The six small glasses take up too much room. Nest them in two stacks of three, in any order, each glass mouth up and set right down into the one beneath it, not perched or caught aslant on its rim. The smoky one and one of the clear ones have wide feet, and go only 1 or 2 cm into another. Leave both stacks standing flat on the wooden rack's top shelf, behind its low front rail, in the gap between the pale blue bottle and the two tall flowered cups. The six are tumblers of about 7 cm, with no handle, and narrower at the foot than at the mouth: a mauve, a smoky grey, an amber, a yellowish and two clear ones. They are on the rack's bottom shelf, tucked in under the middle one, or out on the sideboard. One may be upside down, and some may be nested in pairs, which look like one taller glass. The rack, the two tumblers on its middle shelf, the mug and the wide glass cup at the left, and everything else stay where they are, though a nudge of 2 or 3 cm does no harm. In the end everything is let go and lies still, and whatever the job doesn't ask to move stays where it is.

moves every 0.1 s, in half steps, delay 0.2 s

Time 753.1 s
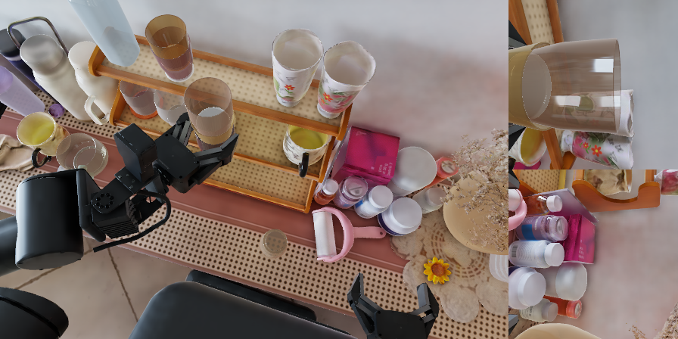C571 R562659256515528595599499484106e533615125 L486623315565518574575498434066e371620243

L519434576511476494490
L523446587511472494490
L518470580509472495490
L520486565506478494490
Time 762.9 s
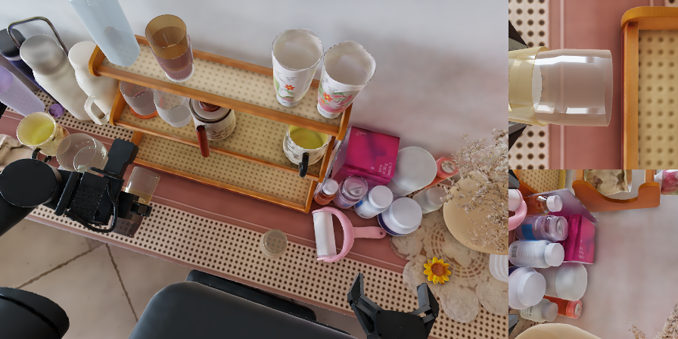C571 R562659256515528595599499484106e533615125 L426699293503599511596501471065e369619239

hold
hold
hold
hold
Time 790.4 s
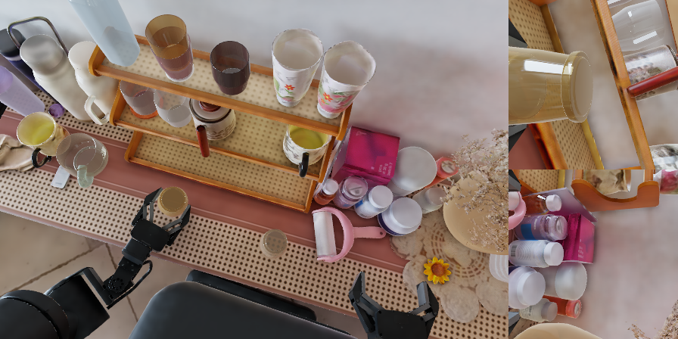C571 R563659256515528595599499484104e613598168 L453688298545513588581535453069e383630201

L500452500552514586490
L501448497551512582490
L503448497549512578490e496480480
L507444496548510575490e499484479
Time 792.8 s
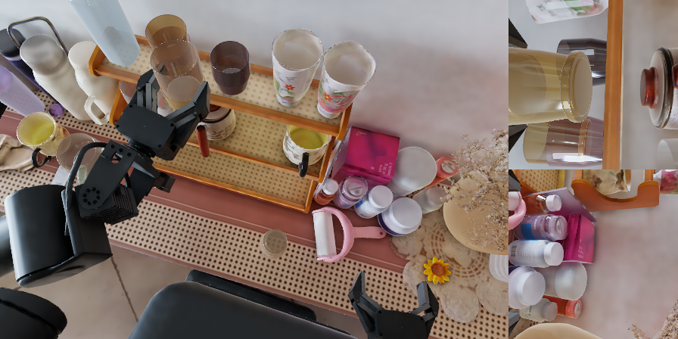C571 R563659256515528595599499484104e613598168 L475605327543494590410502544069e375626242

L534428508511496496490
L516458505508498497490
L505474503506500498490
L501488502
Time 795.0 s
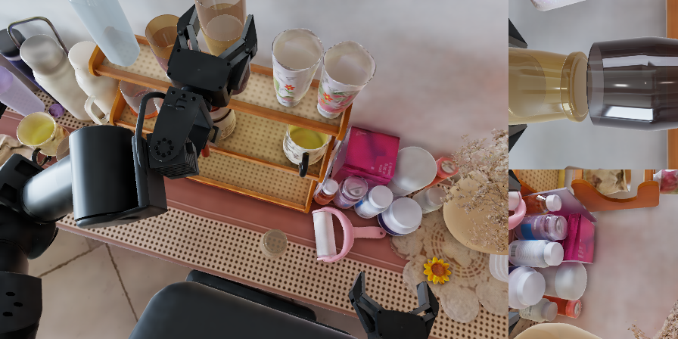C571 R563659256515528595599499484104e613598168 L490591342530487595405499530069e401635272

hold
hold
L501514502500500500506
L498530501
L500550500
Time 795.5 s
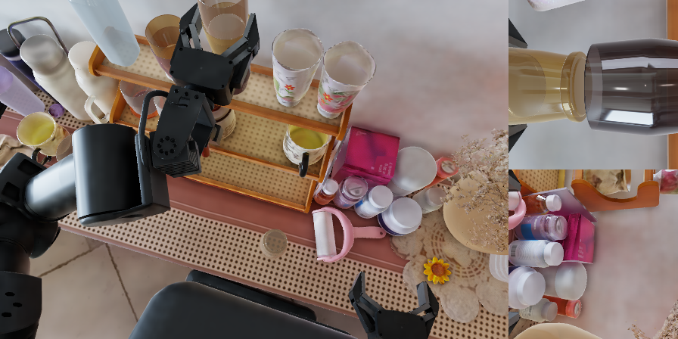C571 R563659256515528595599499484104e613598168 L490591342530487595405499530069e401635272

L500558500
L502552499
L502542499
L500526500498500501518
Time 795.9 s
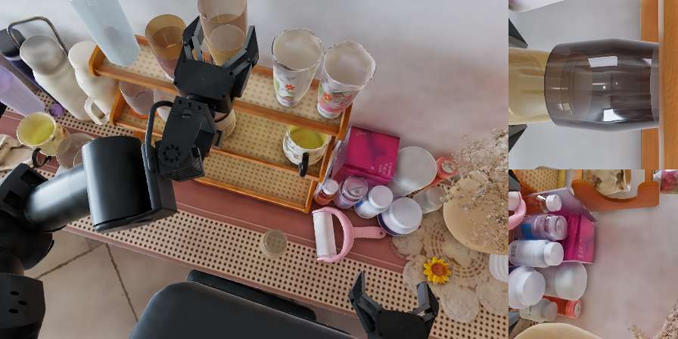C571 R563659256515528595599499484104e613598168 L490599342530486594405499530069e399636268

L499516498500500500518
L502512499499500503514
L502514499
L500508500
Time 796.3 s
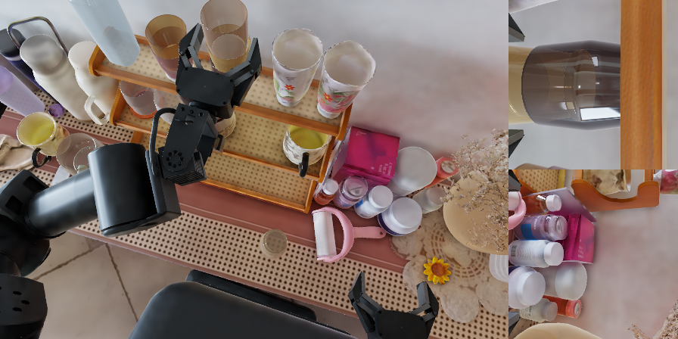C571 R563659256515528595599499484104e613598168 L490602342530485594405500530084e398637266

L500506500
L500506500
L500506500
L500504500
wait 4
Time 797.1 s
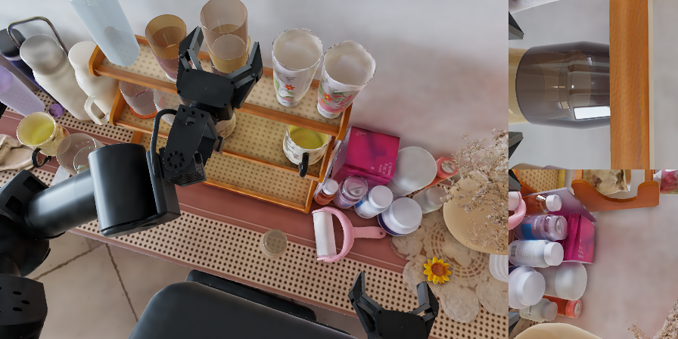C571 R563659256515528595599499484104e613598168 L490603342530487595405499530086e398637266

hold
hold
hold
L494510481498502501500
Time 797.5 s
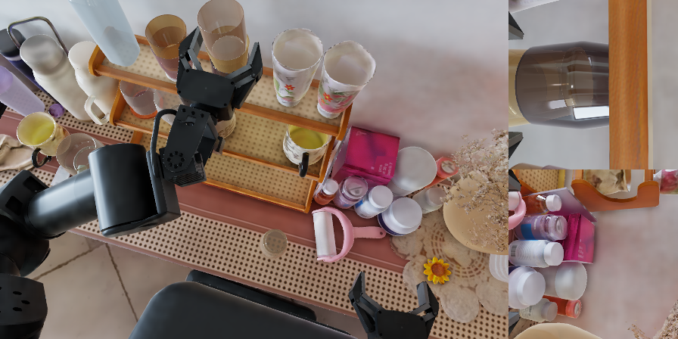C571 R563659256515528595599499484104e613598168 L490603342530487595405499530086e397637266

L487518462
L486526444496506499500
L485534435494508500500
L486554418491514499500
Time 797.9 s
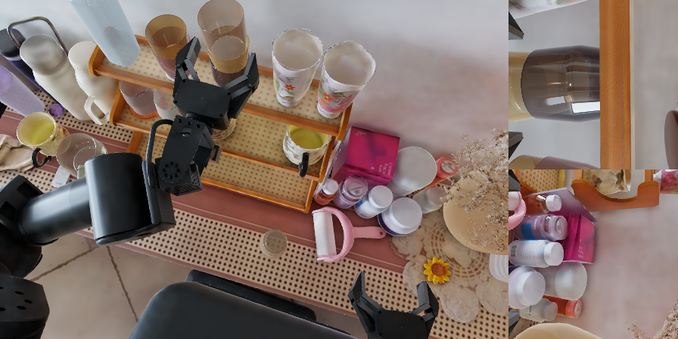C571 R563659256515528595599499484104e613598168 L489606337531488594405499531086e394636262

L486570401486518496500
L499596397475524483500
L513604401467530471500
L516608415456526456500
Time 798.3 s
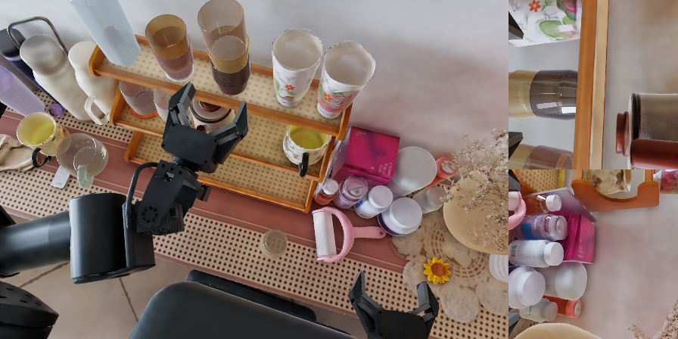C571 R563659256515528595599499484104e613598168 L486615321540492591409506541086e383632250

L516598427450522445500
L516594434441518435500
L515588436434516434500
L515584438432514434500
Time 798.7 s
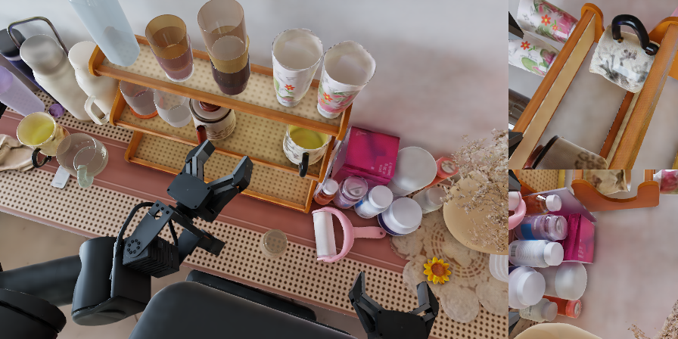C571 R563659256515528595599499484104e613598168 L491634304557501582429550549086e378632235

L516582440430512435500
L517582442427510438500
L517580442425510440500
L517576444424508443500e497492478
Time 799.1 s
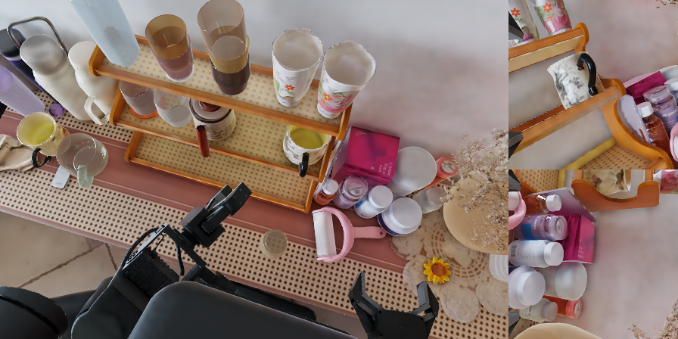C571 R563659256515528595599499484104e613598168 L494651292569510572470594516086e378633225

L518576446422508448500e498494482
L518574452420502451500
L518574454421500452500
L520572458423500458500
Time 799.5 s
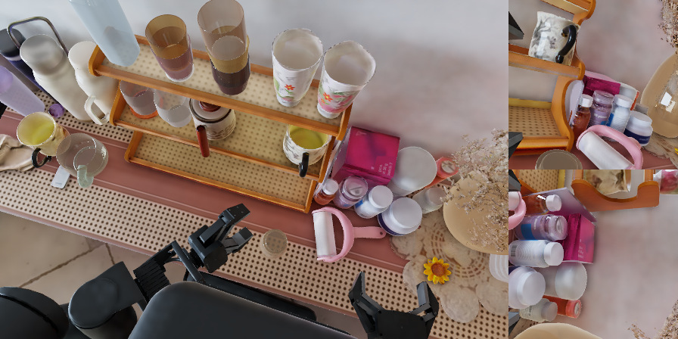C571 R563659256515528595599499484104e613598168 L499668279579518559510590458086e378632221

L518568466430498466500
L519550481448498475500
L518540490458498482500
L510520499480498490500
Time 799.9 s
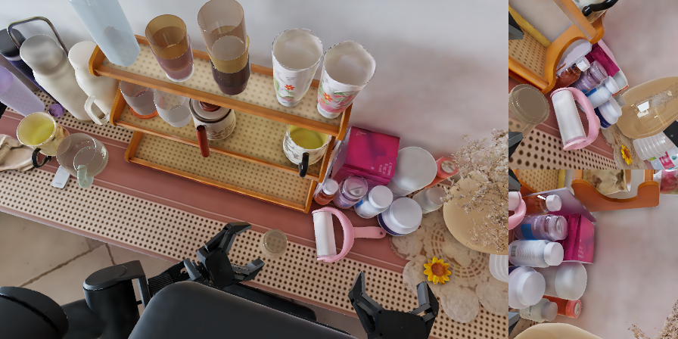C571 R563659256515528595599499484104e613598168 L503682270585524547531549419086e381634218

L506504504
L502498506
L501498504
L501498504
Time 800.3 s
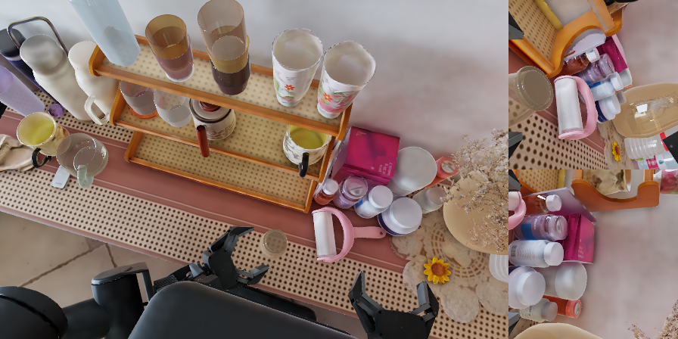C571 R563659256515528595599499484104e613598168 L505686269586525544534535413086e383637217

L501498504
L501498504
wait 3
L508516497481498494500
L515534495461498485500
L529544505459498484500
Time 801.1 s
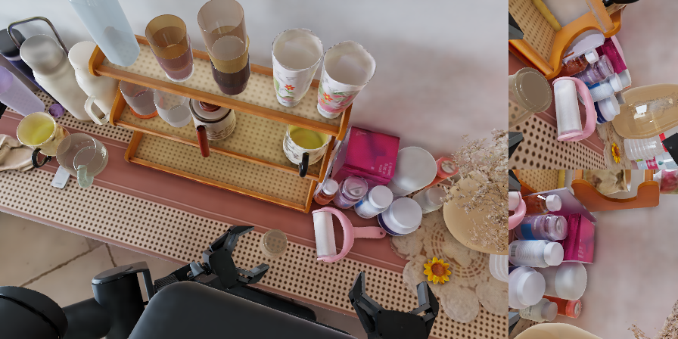C571 R563659256515528595599499484104e613598168 L505686269586525544535533412086e384638217

L539548516462496487500
L545534521476496491500
L543526522490498495500
L528514514497500497464
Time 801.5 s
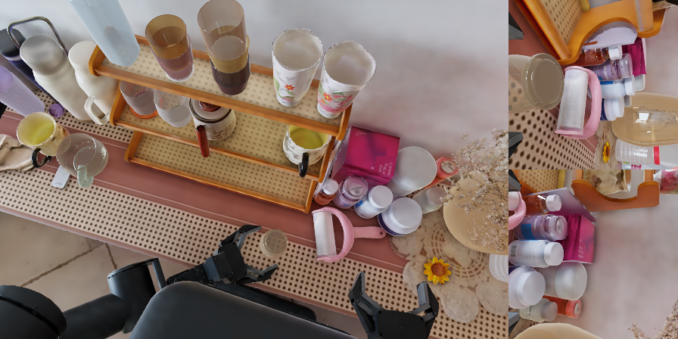C571 R563659256515528595599499484104e613598168 L511695270588529538539504408086e391643217

L513504508497500499464
L503500501497500499474
L502500499499500498486
L499500498500500500486
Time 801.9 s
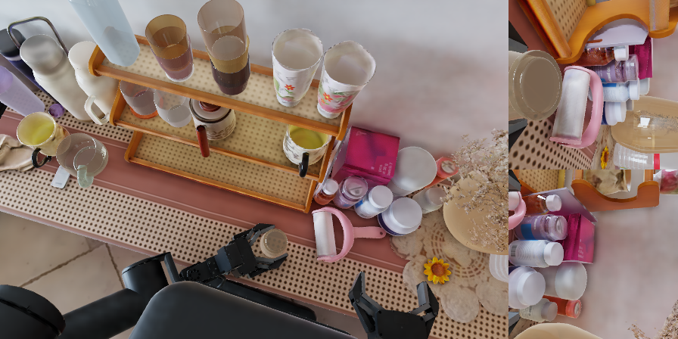C571 R563659256515528595599499484104e613598168 L515698273588528538539501408065e396647218

L499500498500500500486
hold
hold
hold
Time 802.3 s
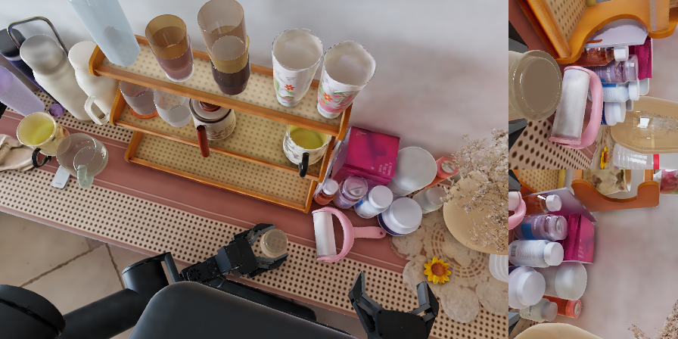C571 R563659256515528595599499484104e613598168 L516698273588528538540501408065e396647218

L500484506510500505490
L500466513520500510490
L499434528538500519490
L498416539551500527490
L496396550561500532490
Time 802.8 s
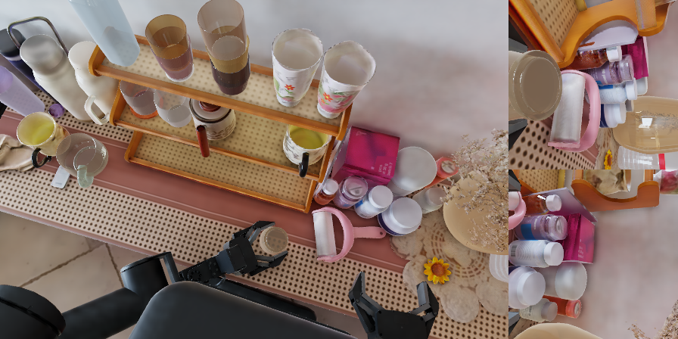C571 R563659256515528595599499484104e613598168 L515694275586530541539514409065e395646219

L493386555567500537490
L488382559569500536490
L487386555567502537490
L482390554566502541490
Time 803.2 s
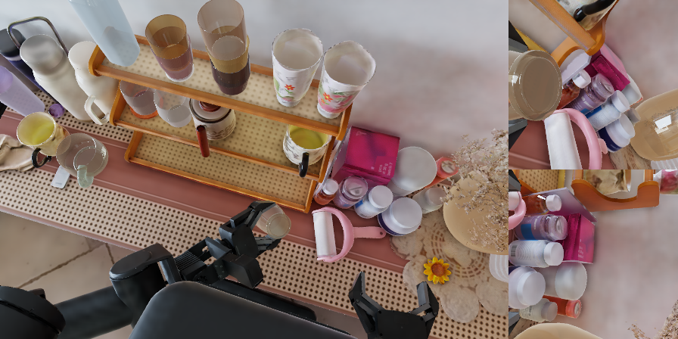C571 R563659256515528595599499484104e613598168 L512676285577530556529562427065e391644224

L478390554566502541490
L471392552567504543490
L465394552570504544490
L459394554570504546490e466458558
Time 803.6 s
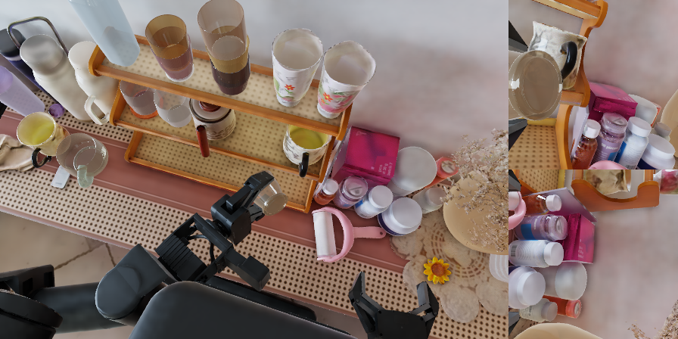C571 R563659256515528595599499484104e613598168 L507655296569524568502594465065e389642236

L454396553569504549490e457444554
L447394556567500549490
L444394554565498550490
L444392552563498551490
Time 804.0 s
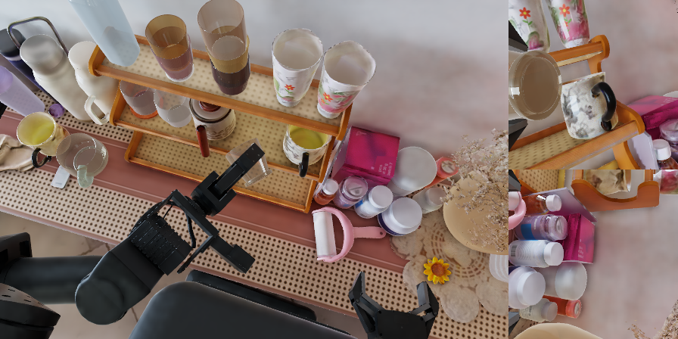C571 R563659256515528595599499484104e613598168 L498635306565513575467593513065e382632248

L441390551563496551490
L439386550563492551490
L439390550562490553490
L437388552559486550490
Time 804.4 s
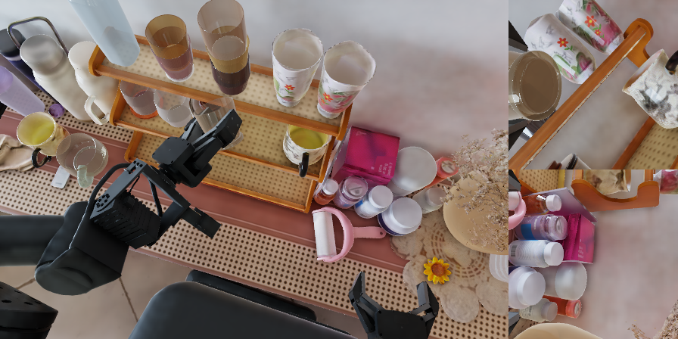C571 R563659256515528595599499484104e613598168 L486616317560502580436561546065e371610258

L434388556554484547490
L439404563546480537490
L440416573544478530490
L458454582535478516490e503514508
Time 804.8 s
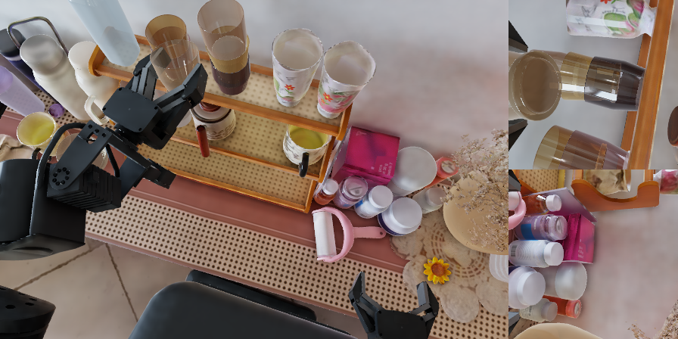C571 R563659256515528595599499484104e613598168 L473596328552491585417516553065e366582261

L473482589527478506490
L489514573513484496490
L499516555510490492490
L503508527506494494490
